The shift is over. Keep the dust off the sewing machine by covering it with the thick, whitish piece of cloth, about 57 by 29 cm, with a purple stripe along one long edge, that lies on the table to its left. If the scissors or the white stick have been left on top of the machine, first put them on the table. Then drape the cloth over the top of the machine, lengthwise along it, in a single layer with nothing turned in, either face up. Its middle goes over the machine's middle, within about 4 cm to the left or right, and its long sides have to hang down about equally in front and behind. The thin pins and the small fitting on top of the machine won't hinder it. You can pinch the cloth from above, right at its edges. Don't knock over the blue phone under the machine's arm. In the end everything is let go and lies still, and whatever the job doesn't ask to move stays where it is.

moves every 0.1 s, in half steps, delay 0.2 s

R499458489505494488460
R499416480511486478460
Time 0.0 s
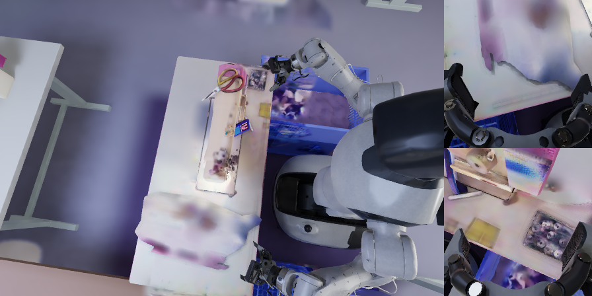C575 R549763407422561482476498597121e659742378 L521758209425559529537502593121e642744203

R494390476518480476460e501398632
R494390479518482473460e492378634
R494400479521480470466
R486402480521480473480
R459414483517482475493e431342594
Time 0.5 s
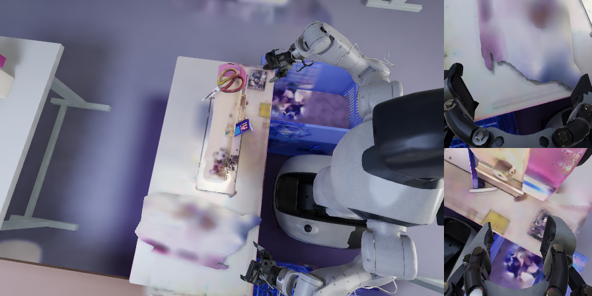C575 R549742401439576479465497594057e657725397 L521758209425559529537502593121e642744203

R439430484517482475500e417316579
R434458490518484473500
R433474492517486478500
R436482494514488481500
R436486494512490481500
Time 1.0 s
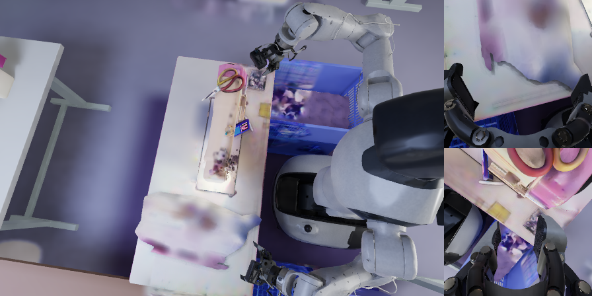C575 R536725396461590481449496586044e636686415 L521758209425559529537502593121e642744203

R433490494512490481500
R436494494512490484500
R457498497509494489500
R464502498507496492500e450454469
R464504498504496493500e451458468
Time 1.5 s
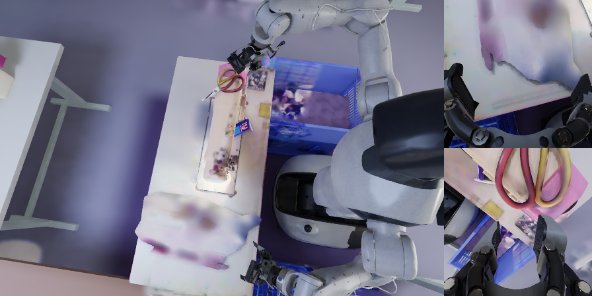C575 R521722394475596486442496581044e615662410 L521758209425559529537502593121e642744203

R469502502505498494500
R473502500504498495500
R479504500502498494500
R481502497
R484502497501498498500
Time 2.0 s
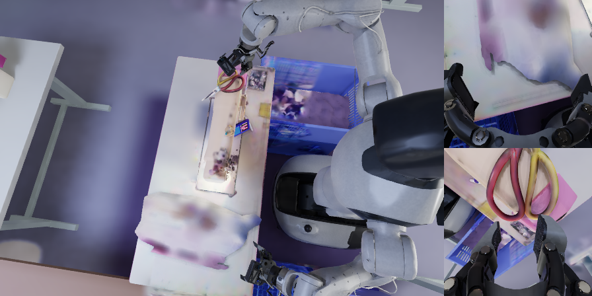C575 R514722394480597488440498580044e606656404 L521758209425559529537502593121e642744203

R486502498e480482480
R486500498501498498500e479480479
R489498504
R489498501503500497500
R494504500
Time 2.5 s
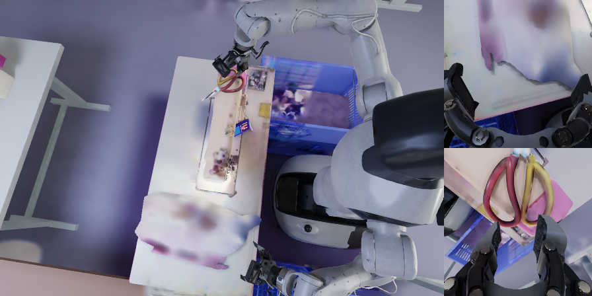C575 R511723393481598488439498579044e601653401 L521758209425559529537502593121e642744203

hold
hold
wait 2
R495522496500502500500
R494540495500506500500
R498546496
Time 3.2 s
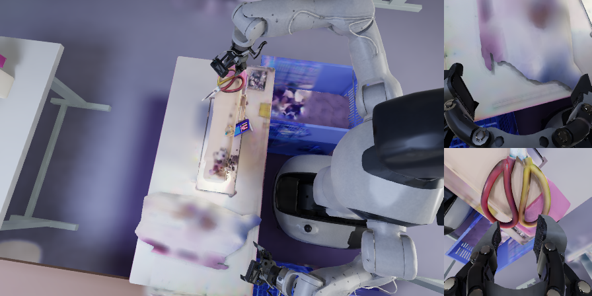C575 R510723394482598489439498579044e599653399 L521758209425559529537502593121e642744203

R500538497498504499500
R501522498
R502518501
R499520502
R502522501501502498500
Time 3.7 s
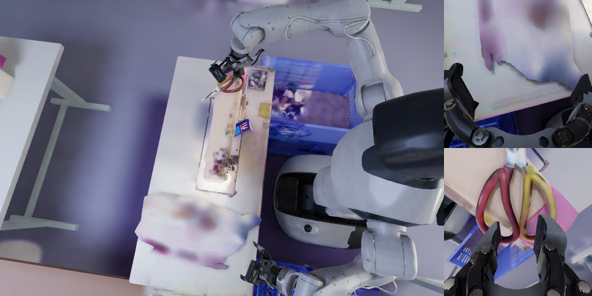C575 R509731392482598489441498581044e597655400 L521758209425559529537502593121e642744203

R502518501
R500514500
R500514500
R500514500500502500500
R500514500
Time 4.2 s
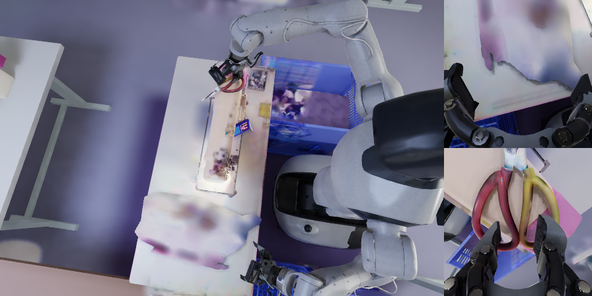C575 R508735392482598489442498581044e596657400 L521758209425559529537502593121e642744203

R502510501
R502506501
R502504501
hold
hold
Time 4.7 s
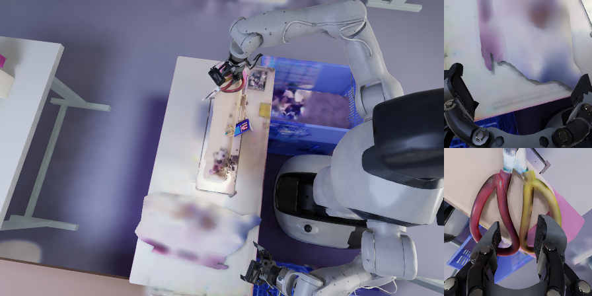C575 R508736392482598489443498582044e596657400 L521758209425559529537502593121e642744203

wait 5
R500500500500502500460
R500500500500502500460
R502500501500500500469
R502500501500500500469
R500500500500500500469
R500482500
R500464500
R496436499
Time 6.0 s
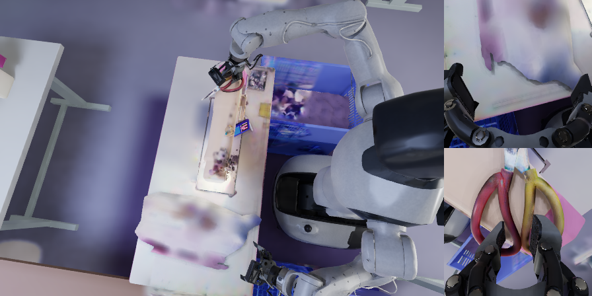C575 R509736392483598490443499582032e596656400 L521758209425559529537502593121e642744203

R493418499
R490442499
R491474498
R497492497
R497494497
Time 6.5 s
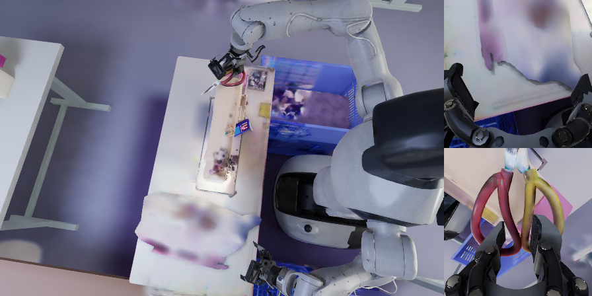C575 R509725393482598490443499582032e597653399 L521758209425559529537502593121e642744203

R497494497
R497494497
R497494497
R497496497
hold
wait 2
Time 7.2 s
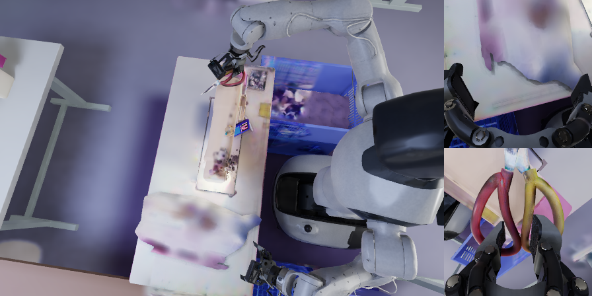C575 R508724392482598490443498582032e598653399 L521758209425559529537502593121e642744203

R518502476500492500490
R537502452500484500490
R546504442500480500490
R532502464500486500490
R532502464498486499490
R541504453500484500490
R547506443500480500490
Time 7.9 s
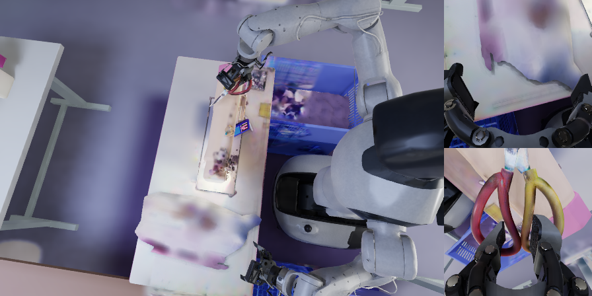C575 R516724382483598488433498575032e603652401 L521758209425559529537502593121e642744203

R532502464500488500490e517488502
R532502464500488500490e514488499
R539504452501482498490
R546504442500480500490
R530502463500488500490
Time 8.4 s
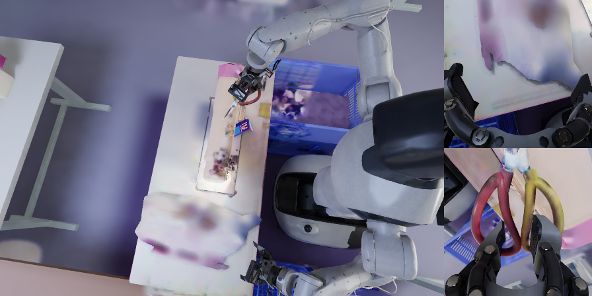C575 R526725369486598486422498563032e608650402 L521758209425559529537502593121e642744203

R529504461500486500490
R538506451500482500490
R546508439498478499490
R526504464499488502490
R519516463499488502490
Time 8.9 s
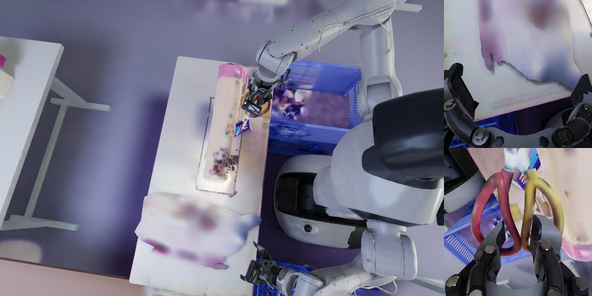C575 R535726358488598484415498552032e610649402 L521758209425559529537502593121e642744203

R522528450500482500490
R528534444500480497490
R519542448500482497490
R512552450501482498490
R514558448501480498490
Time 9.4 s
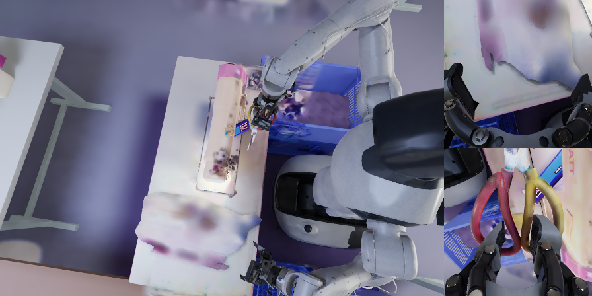C575 R540731347490598482408498540032e608649401 L521758209425559529537502593121e642744203

R512538468500488497490
R508540470500490497490
R503550460500486500490
R510560453501482498490
R511540470500488497490
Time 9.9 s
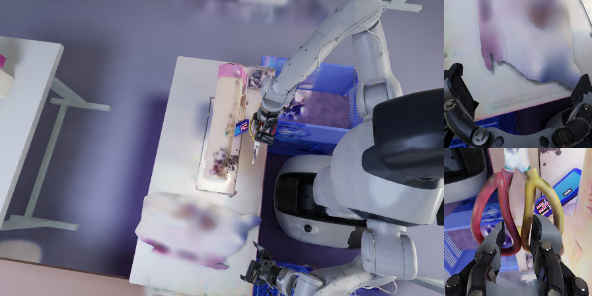C575 R541742336492598481404497528032e600650398 L521758209425559529537502593121e642744203

R507546477500492497490
R500560476501490498490
R505570473500488497490
R503572481500492497490e460542488
R499576492
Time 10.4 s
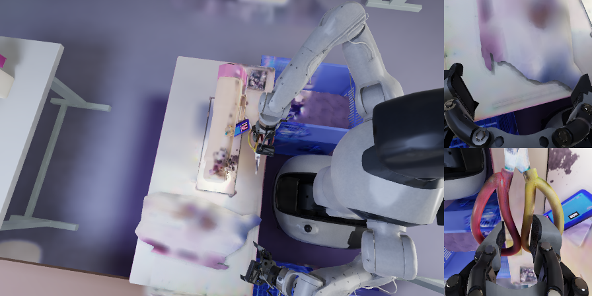C575 R541755329494598480402497517032e590653393 L521758209425559529537502593121e642744203

R500578494
R503550497
R504552501500498497490
R496566502
R502580504
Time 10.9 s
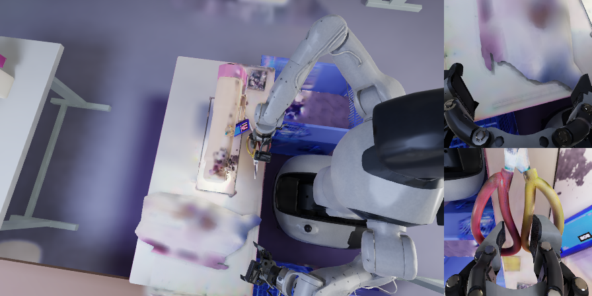C575 R540770327495598480401498515032e582662390 L521758209425559529537502593121e642744203

R503552503
R504546501
R499550502501498498490
R503552503
R504544501
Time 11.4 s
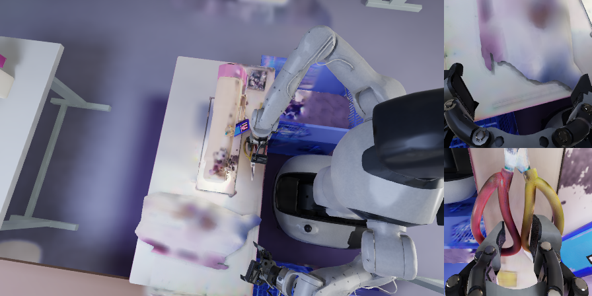C575 R538785327495598480401498514032e577670388 L521758209425559529537502593121e642744203

R504526501
R506522502
R502522501
R504524501
R504520501
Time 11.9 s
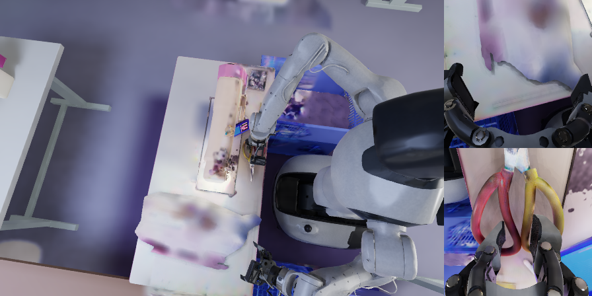C575 R538791327495598480401498513032e574674386 L521758209425559529537502593121e642744203

R504518501
R503516503e491496486
R503516503e490494484
R502514504
R500510503
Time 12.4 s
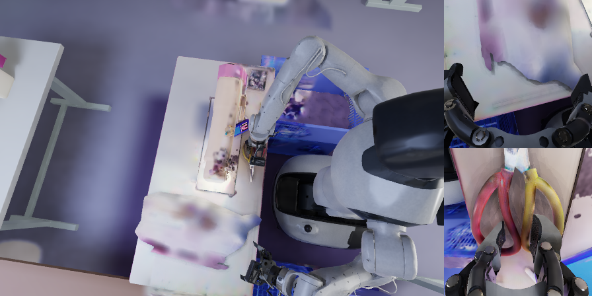C575 R539795327496598480401499513032e573676384 L521758209425559529537502593121e642744203

R503508503
R504506501
R504504501
R504504501
R504504501
R504502501
R502502501
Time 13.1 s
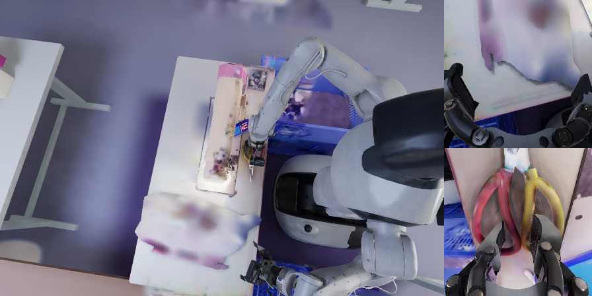C575 R538796327496598480401498513032e572675383 L521758209425559529537502593121e642744203

hold
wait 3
R500488500500500500514 L500500500500500500460
R500478500500500500512 L500500500500500500460
R500452506499500502510 L500500500500500500460
R501432508 L500500500500500500460
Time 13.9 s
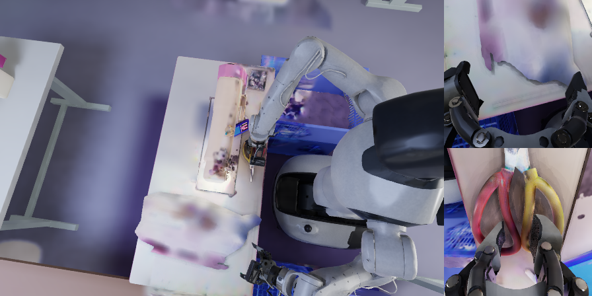C575 R539795327496598480401499513042e573674384 L521758209425559529537502593089e642744203

R498452506 L500500500500500500463
R501460523502508501500 L500500500500500500477
R514454542501512498500 L500500500500500500492
R508458539499510502500
R511470545499512502500 L485508524498500496500
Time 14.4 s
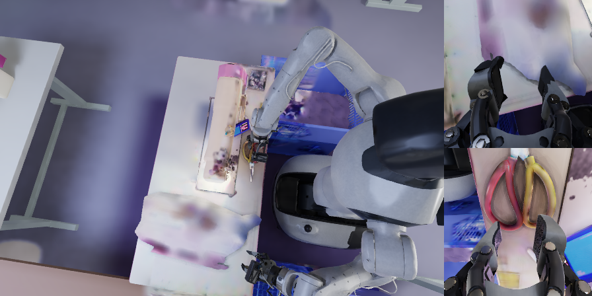C575 R540784331496598481401499516043e578668388 L521758209425559529537502593041e641744203

R519476557502514501500 L468516549497500492500
R520476565503516500500 L460514566498500490500
R511484542500510500500 L475508544
R511486542500512500500 L473508543498502496500
R518482556500514500500 L468518549497500492500
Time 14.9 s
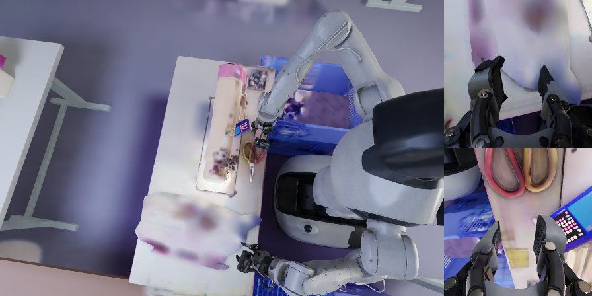C575 R544777344493598482404498527043e591663398 L515760218428563528537501593040e633747205

R521480567500516500500 L462516565498502490500
R513486543500512500500 L473508543498502493500
R514486542500512500500e553510531 L473508543497500495500e458502493
R518482556500514500500e569516537 L466516550497498492500e449502495
R520480565499518502500 L462518565495502490500
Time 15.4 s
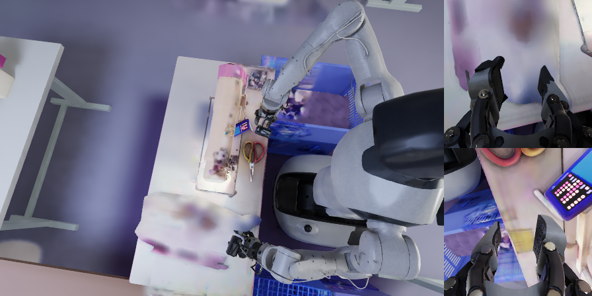C575 R548774356492598483407499537043e601663405 L509764228432569525536501593040e623750207

R513486540499512502500 L474510541497502495500
R513486540499512502500 L476510543500502494500
R518482556500514500500 L468520549498500490500
R520480565500518500500 L460520564498500490500e436496515
R508484539499512502500 L474510541e457494500
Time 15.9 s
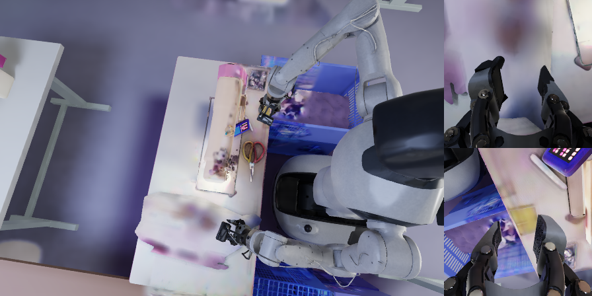C575 R553771370491598485412499547043e617667412 L501768239437574523535501594040e612751208

R507484538499512504500 L477516538495502496500
R515482556500514503500 L470526546495500493500
R515482556497516503500 L467528556498500493500
R502482534496512505500e537514500 L477516538
R501480533500510503500 L481514531498500496500e469492508
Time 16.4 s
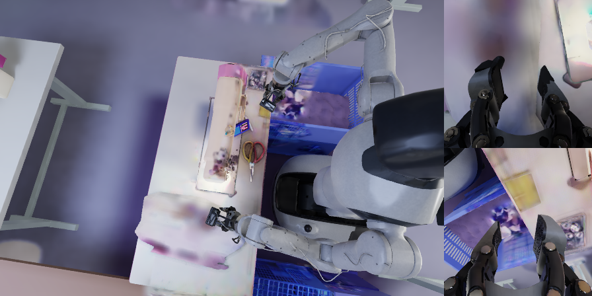C575 R559768384490599487418499557043e633675416 L494774251442579520535501594040e600750213

R505484537502508501500 L481516528e468492506
R508488539503508500500 L482516527498502496500
R509490532503506500500 L486514522
R507492525503506500500 L487510518
R506492521 L491508513498500499500
